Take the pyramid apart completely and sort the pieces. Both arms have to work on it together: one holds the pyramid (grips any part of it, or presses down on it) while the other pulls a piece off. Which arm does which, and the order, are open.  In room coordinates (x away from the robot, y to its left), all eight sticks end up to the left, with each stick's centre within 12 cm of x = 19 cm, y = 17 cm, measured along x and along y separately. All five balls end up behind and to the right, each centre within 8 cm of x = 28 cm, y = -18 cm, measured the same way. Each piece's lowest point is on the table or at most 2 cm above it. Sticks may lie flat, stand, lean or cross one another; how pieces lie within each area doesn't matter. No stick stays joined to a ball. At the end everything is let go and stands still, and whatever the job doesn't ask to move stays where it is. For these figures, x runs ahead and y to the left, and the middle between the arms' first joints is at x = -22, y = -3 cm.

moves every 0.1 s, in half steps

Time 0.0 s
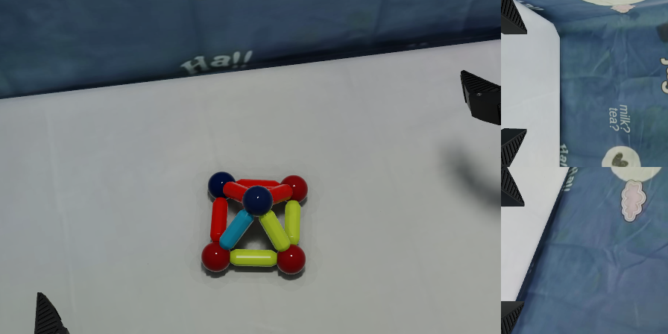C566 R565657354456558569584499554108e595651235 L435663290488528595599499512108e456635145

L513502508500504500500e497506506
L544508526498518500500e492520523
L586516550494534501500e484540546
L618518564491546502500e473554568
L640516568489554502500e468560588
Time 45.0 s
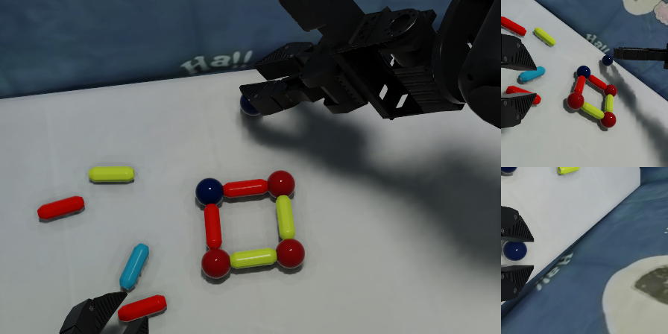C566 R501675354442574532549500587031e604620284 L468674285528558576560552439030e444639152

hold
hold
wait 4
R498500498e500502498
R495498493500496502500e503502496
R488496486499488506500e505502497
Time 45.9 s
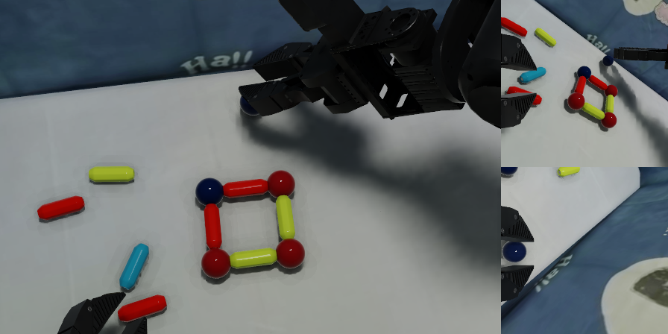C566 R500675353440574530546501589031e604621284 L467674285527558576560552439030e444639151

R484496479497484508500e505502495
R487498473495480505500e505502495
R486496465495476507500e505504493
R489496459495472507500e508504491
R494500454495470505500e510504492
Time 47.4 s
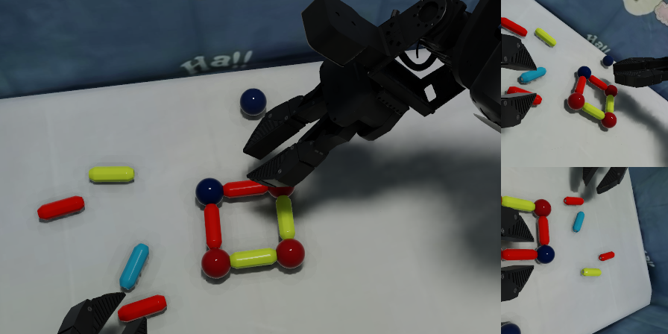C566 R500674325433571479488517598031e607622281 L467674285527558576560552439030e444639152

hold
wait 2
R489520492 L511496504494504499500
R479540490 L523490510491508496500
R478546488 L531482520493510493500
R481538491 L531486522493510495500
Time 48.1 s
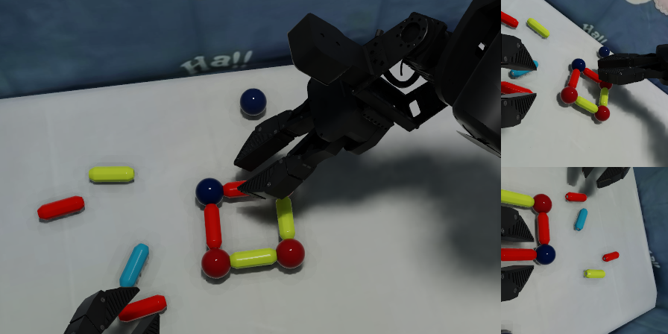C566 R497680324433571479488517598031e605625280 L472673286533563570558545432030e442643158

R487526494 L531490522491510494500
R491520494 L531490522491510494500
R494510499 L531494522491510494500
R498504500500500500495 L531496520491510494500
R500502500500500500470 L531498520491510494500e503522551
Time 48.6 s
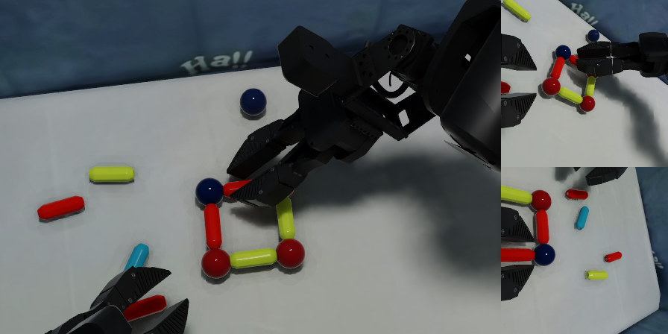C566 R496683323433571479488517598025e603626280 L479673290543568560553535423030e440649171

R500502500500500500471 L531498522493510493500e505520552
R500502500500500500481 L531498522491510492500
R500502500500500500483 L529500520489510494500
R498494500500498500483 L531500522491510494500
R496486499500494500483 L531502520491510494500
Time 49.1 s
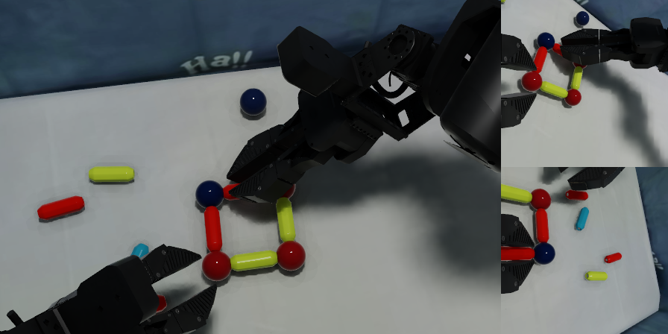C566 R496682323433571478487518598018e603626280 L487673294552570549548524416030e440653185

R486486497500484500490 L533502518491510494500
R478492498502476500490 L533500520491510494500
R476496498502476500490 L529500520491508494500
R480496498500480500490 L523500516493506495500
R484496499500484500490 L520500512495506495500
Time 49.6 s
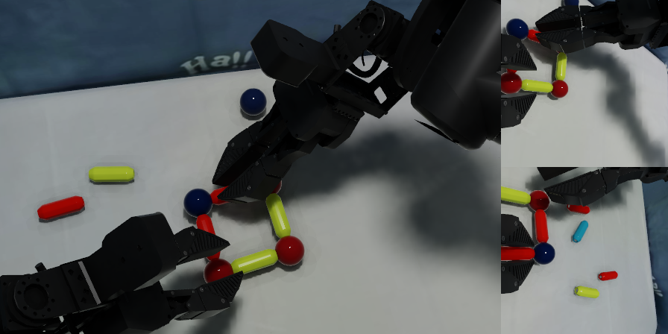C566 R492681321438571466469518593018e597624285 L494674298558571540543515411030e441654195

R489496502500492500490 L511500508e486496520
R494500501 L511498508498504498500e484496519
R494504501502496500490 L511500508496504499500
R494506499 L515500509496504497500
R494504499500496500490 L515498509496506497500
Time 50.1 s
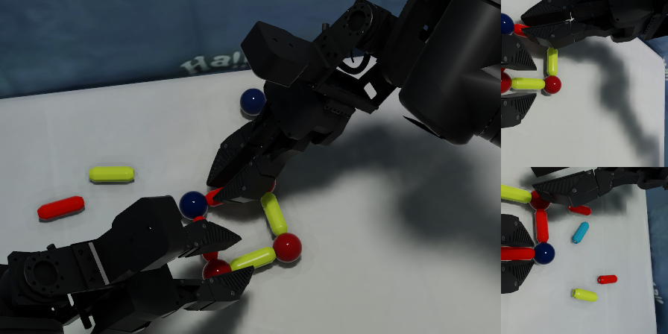C566 R490682321439571464465517592018e594624286 L497674299561571535540511409030e439654200

R496502499 L513498508496504497500
L507498507
L504498503
hold
hold
L513518504
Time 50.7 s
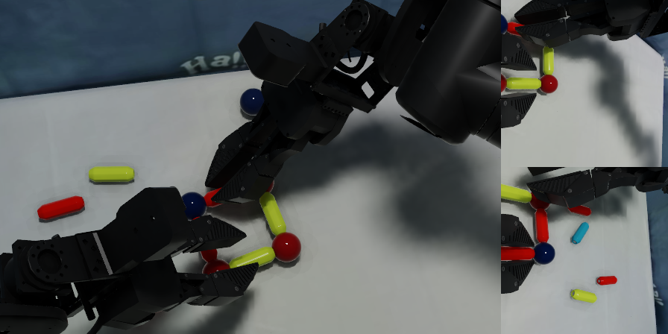C566 R490683321440571463464517592018e594624287 L498675301562571534539510408030e440654202

L523538508500502500500
L523542506
L519536506
L515524505
L512518502e489496504
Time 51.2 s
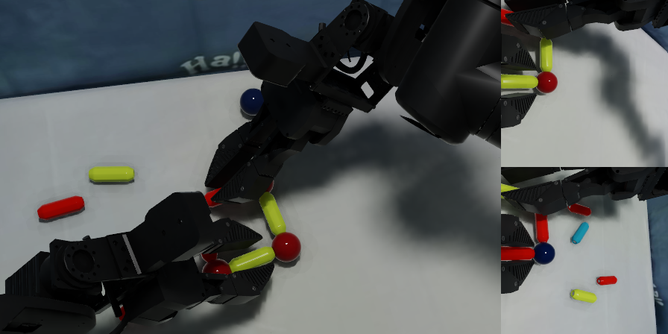C566 R490683321440571463464517592018e594624287 L502683302562571533538509408030e442655202

L506510501e485496503
L498504502
hold
hold
hold
L500500502500500500470
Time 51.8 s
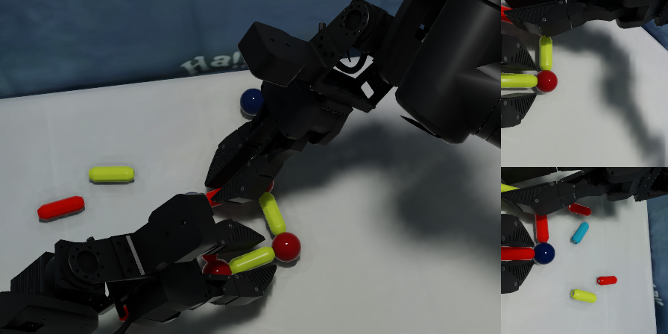C566 R490683321440571463464517592018e594624287 L503683302562571533538509408030e441654203

L500500500500500500470
L502500500500500500479
L502500500500502500483
L500500500500502500483
L500500500500500500483
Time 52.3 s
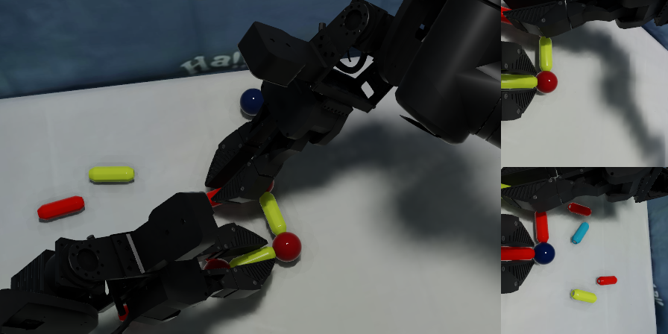C566 R490683321440571463464517592018e594624287 L503683303563571533538509408018e441654203

hold
L500500498
L500508498
L500516498
L504514491
L506508481e488498486
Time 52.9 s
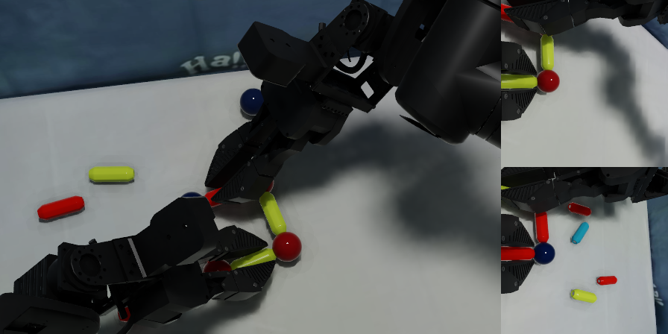C566 R490683321440571463464517592018e594624287 L503685302562571533538510408018e441654202

L508492477e486496489
L508478481
L509460483
L509446485
L505460493
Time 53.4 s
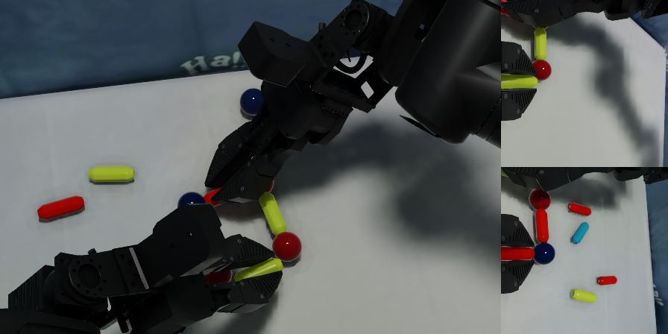C566 R490683321440571463464517592018e594624287 L505677298562571533538509408018e439654202

L502484500
hold
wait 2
L478496518501488496490
L454490538503474494490
L455492534501476494490
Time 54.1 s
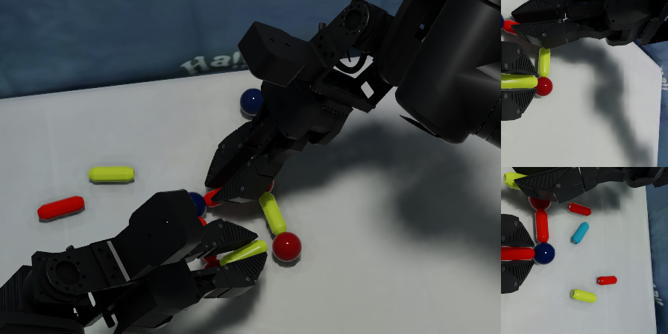C566 R490683321440571463464517592018e594624287 L500675302561569539546510412018e439654201

R504494503500502500490 L451494524501476494490
R508488503500506500490 L438496525501470494490
R507486505 L446498519501476494490
R522492512500516502490 L445500514501476494490
R537496521500528502490 L434502514501470494490e506500469
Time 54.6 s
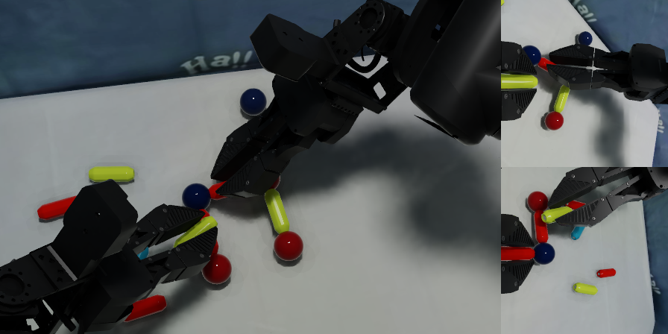C566 R493681323436571469473517595018e598624285 L485674308553565554567508426018e443655195

R540500517500524500490 L443502510501476494490e499498471
R534498516500524500490 L440506507501476494490
R537498521500528500490 L431510508501472494490
R536500517500524500490 L442510504501476494490
R534500516500524500490 L443512502503476494490
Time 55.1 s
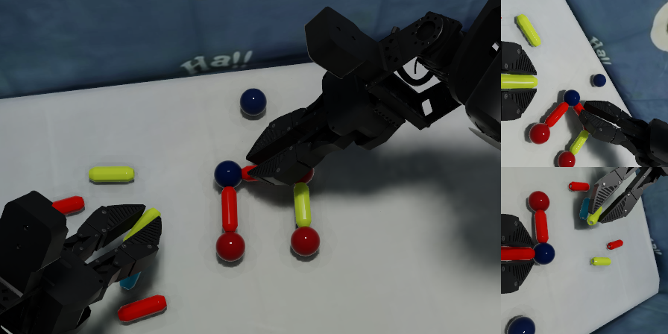C566 R502681329431571485496517598018e608625278 L470676311543562566582505442018e447655189

R535498519500528500490 L435518502503470494490e512498466
R534498516500524500490 L443520500499474494490e499496471
R535498519500528500490 L447528492499474494490
R542498526500536500490 L445538492501466492490
R548498527500538502490 L461536489499478494490
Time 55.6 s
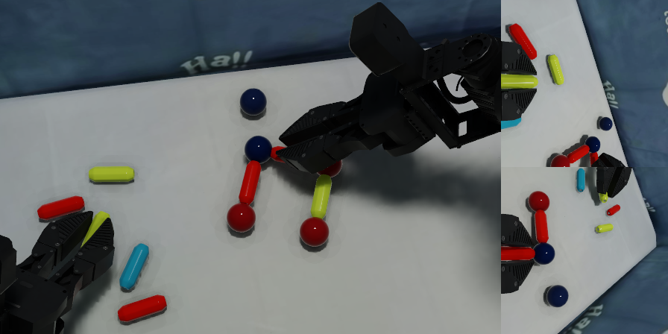C566 R511681335430571505524517595018e614627271 L456682311528559576594500465018e453655181

R546498527500538502490 L477522490498494498490e475492479
R544500526500540500490 L489508496500498500514e458490484
R538498525500538500490 L491506496499498504513
R536498525500538502490 L503502496500500500511
R536496527500540502490 L502500498500500500505
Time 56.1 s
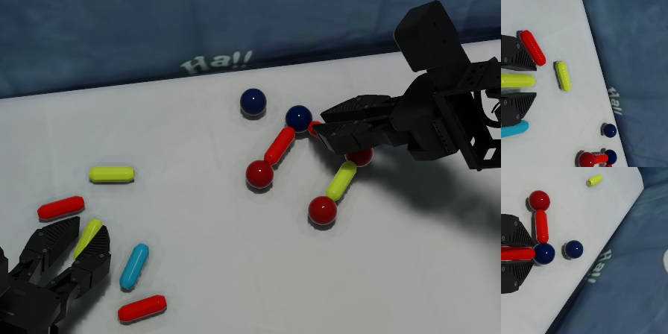C566 R522681343437571530557516581018e614634260 L454684310527559576594500467029e449654179

R532496526500538502490 L498480491e473492493
R528496527499538504490 L494460487e465492494
R524496525499534504490 L519466509499508504500
R519496520500530502490 L547480531499516504500
R515494519502526502490 L558484541499518504500
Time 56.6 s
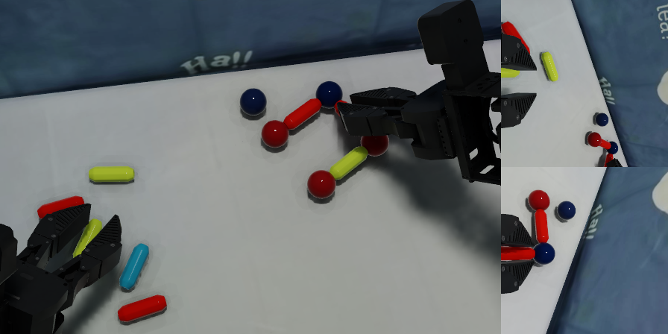C566 R530681349449571548579517559018e605643252 L459678312531560574592501460030e442653184

R506500511502516502490e488510488 L558488541499516506500
R503508505500508502490e503500494 L561488544499518506500
R505514505500506500490 L560490541499518504500
R504512501 L558492541499518504500
R500506498 L560494541497518504500
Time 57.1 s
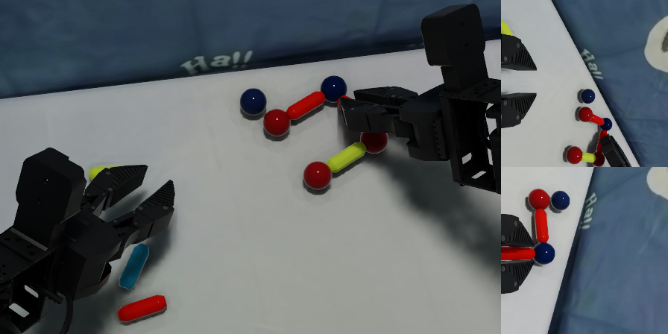C566 R530682351452570552583517554018e603645250 L473676322539562568585504448030e438654199

L556494541497518506500
L556494541499518506500
L560496541499518506500
Re511494506 L560496541499516504500
Re511492506 L560494541499518504500
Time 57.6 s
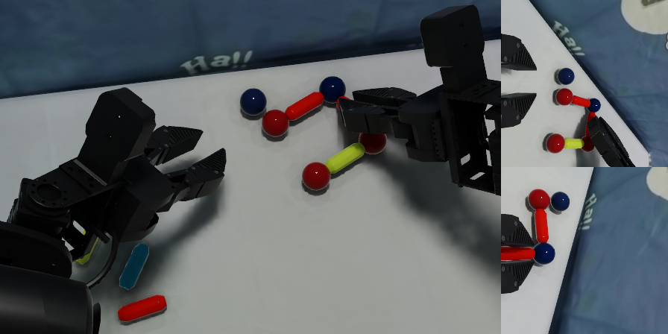C566 R530682350451570552583518554018e604644250 L489675333547565559575506434030e438650218

L560496541499518504500e499476571
L558496541499516506500
L556498541499516506500
L560498541499518504500
L552500538499516504500
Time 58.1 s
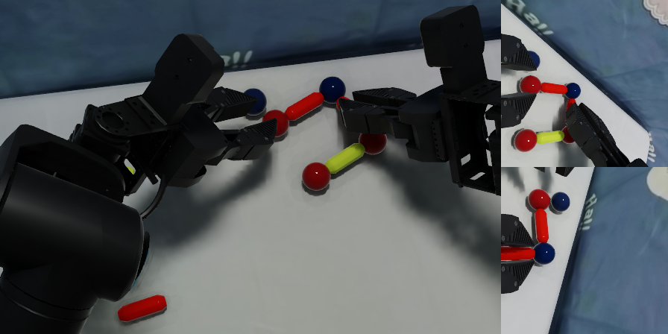C566 R530682350451570552582518554018e604644251 L503674343553568551564508423030e440644234

L533500522499510504500
L527498517497508504500
L529498518498508502500e499474536
L531494518500508502500e498474534
Re509494506 L518500515501506504500
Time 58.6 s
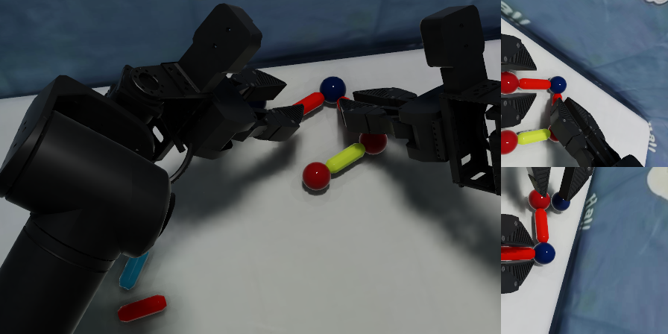C566 R530682350451570552583518554018e605644251 L511674347555570546558508419030e441639243

Re509494506 L518498511502506502500
L517500509
L515498509500504500500
L515498507500504500500e494480519
L513498508500504502500e492478521
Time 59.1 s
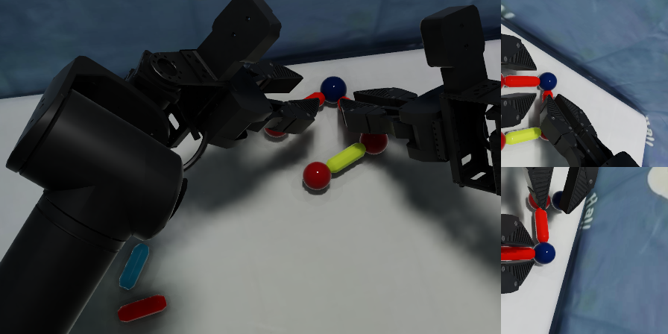C566 R530683350452570552583517554018e606643251 L515674349556570544555508417030e442636247

L506500509
L507500505
L506500501
hold
hold
L511516506
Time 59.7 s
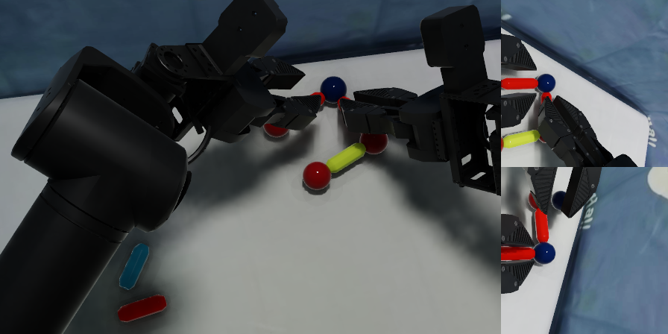C566 R530683350452570552583517554018e606643251 L516674351556571544554509416030e443635249

L520536512
L521542510
L515540507
L509530506
L506522503e494490509
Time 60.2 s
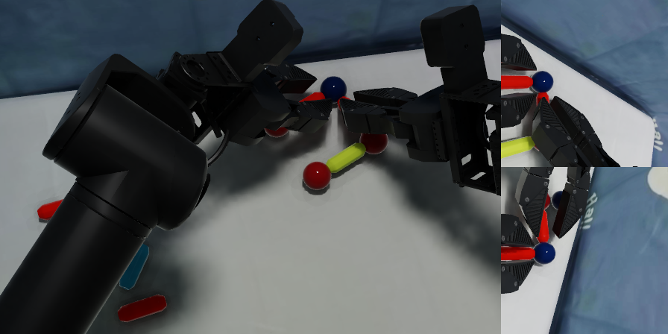C566 R530683350452570552583517554018e606643251 L520682353556571544554509416030e447635250

L504512501e488490508
L496504501
hold
hold
hold
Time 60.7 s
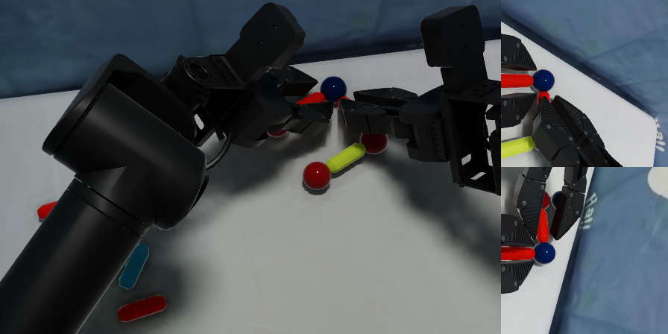C566 R530683350452570552583517554018e606643251 L520683353556571544554509416030e446634251

L500500500500500500470
L500500500500500500470
L500500500500500500480
L500500500498500500483
L500500500498500500483
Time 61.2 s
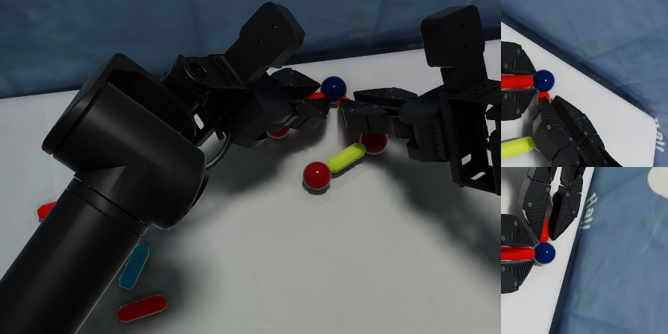C566 R530683351452570552583517554018e606643251 L520683353556571543554509416018e445634250

L500500500500500500483
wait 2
L500502500506500489490
L498506498514500478490
L497508493515498476490e473526460
L498510489512498478490e476520467
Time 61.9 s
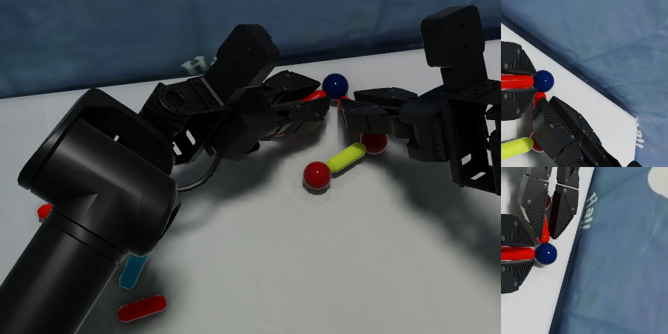C566 R531683351452570552583517554018e606643251 L520682353565558550556509417018e442638245

L503508484506500489490
L508508479
L514492480495502503490
L516484481492502509490
L512462490491500517490
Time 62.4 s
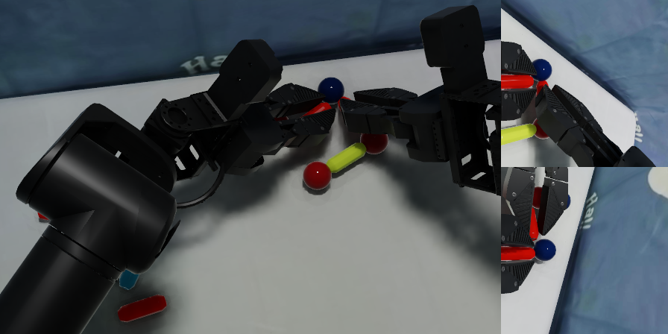C566 R531683350452570552583517554018e606643251 L522682349563561548556508417018e440638244

L511444494488500520490
L494446499494502513490e485458538
L476464500497502506490e470468519
L461486501499500508490
L476486498
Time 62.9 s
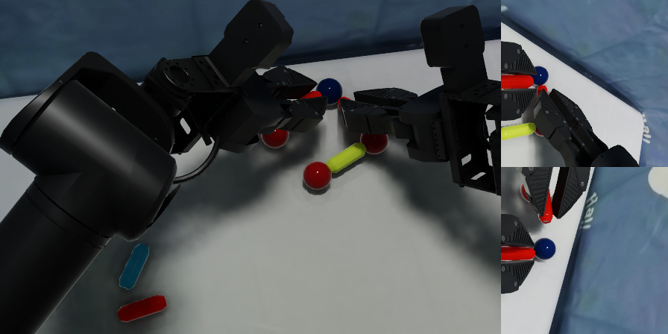C566 R531683350452570552583517554018e606643251 L518673348557569545554509417018e436631249

L484488497498500502490
L484492497
L486488499
L484492499500500502490
L486492499
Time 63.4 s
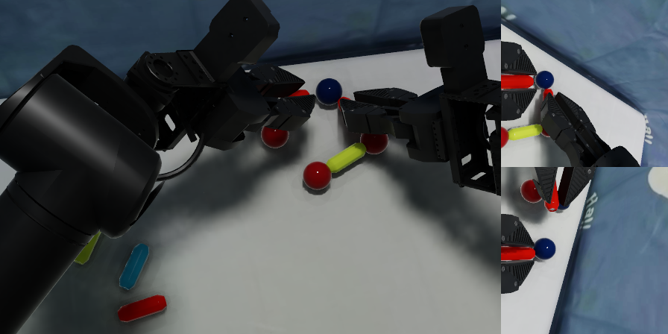C566 R531683350452570552583517554018e606643251 L514671347556570544555509417018e434630249

L488490500500500502490
L492494499e489486506
L496496499e491488506
L496498501
L500500502
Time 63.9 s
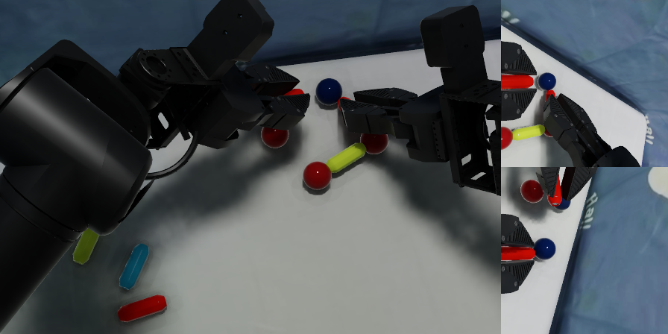C566 R531683350452570552583517554018e606643251 L513671347556570544555509417018e432629250

hold
L502500498e502500500
L510496492499500496490e503512492
L518496479500500490490e506528477
L522496467501498484490e509542461
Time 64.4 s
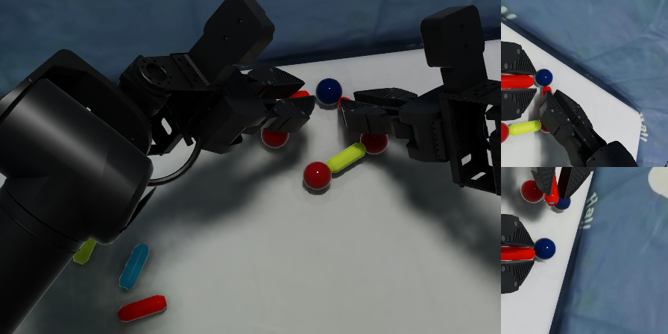C566 R531683350452570552583517554018e606643251 L515670345559568545555507417018e433632246

L521494461500496480490e512552447
L511490459500494478490e516558436
L500488457500490476490e520562422
L482490456502484476490e521564406
L462494454502478478490e523560394
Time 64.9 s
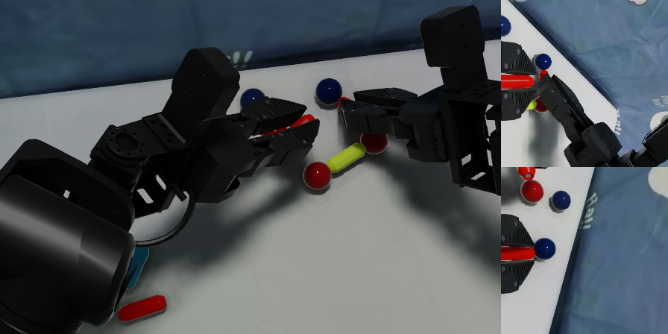C566 R531683350452570552583517554018e606643251 L514667335565555552563498423018e437646228

L440498450500476480490e525552387
L416506448499472484490e526542379
L396516444498468489490e525532372
L386522434497466495490e526520371
L381524427496466501490e525508372
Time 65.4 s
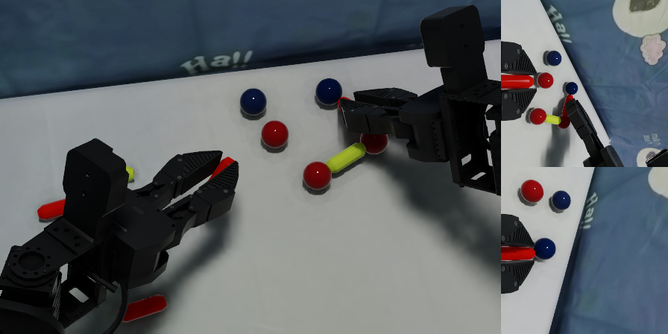C566 R531683350452570552583517554018e606643251 L489669322553549569581492442018e443655198

L380526421495468505490e524498378
L385526418494472509490e522488388
L393522419494474511490e518482400
L408516426494478511490e515478415
L424512437494484511490e514480433
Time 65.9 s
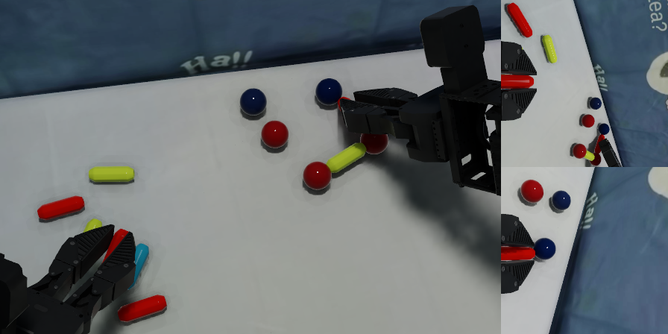C566 R531683350452570552583517554018e606643251 L463674303532556576593498463018e447652173

L446508450494488509490e511482451
L469504470497492506490e505488470
L486504487e502496488
L495502495
hold
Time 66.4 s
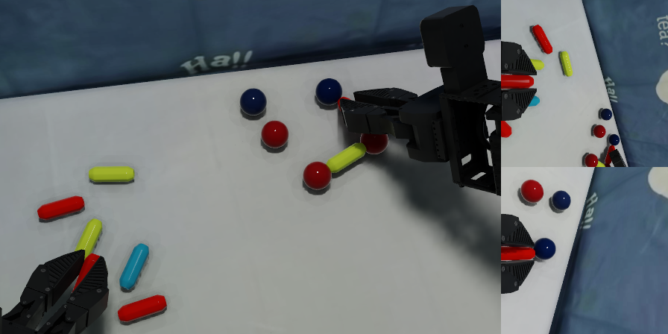C566 R531683350452570552583517554018e606643251 L457674298527559577594501467017e449649167

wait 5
L500524500
L500548500
L501550496
L501536496e483492493
L500518500e474492495
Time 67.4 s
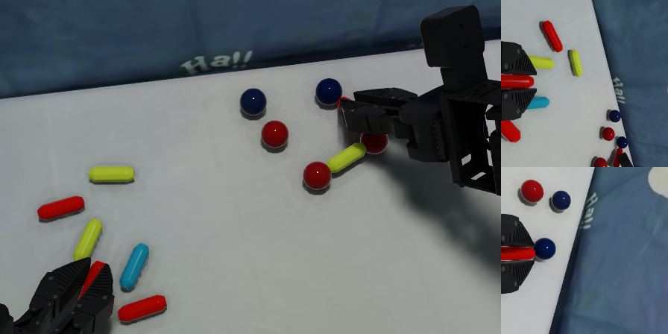C566 R531683350452570552583517554018e606643251 L457682298527558577594500467017e449649165

L498514498
L502506500498502500514
L502504500498500500513
L502498500500500500511
L502498500500500498505e482494497
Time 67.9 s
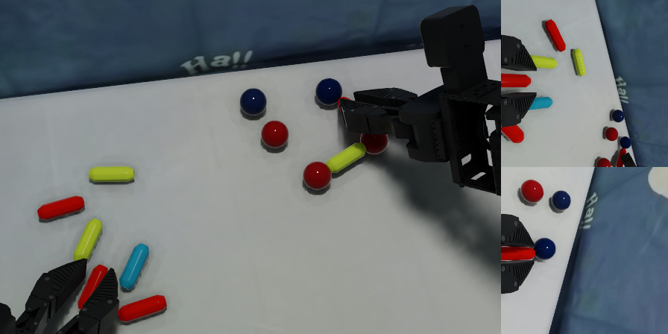C566 R531683350452570552583517554018e606643251 L457683298527559576594500467029e446648165

L496464491e477490494
L489432480
L494446489
L498482498
hold
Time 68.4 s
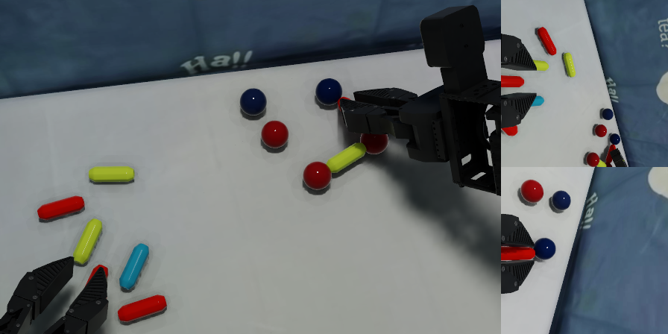C566 R531683350452570552583517554018e606643251 L456674295527559576594500467029e443647165

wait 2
L528496511498508502500
L554492526495514503500
L564482538495518505500
L538486527497510504500
L540488528499510504500
